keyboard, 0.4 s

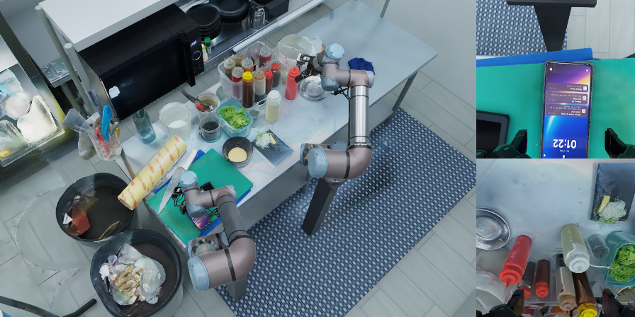R 314 1495 1377, -33 88 36, -76 -2 -65, 88. L -224 1812 805, -1 100 1, -75 0 -66, 88. Camera 1904, 0 86 51, 100 0 0

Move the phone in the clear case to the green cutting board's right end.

L> a1 f1
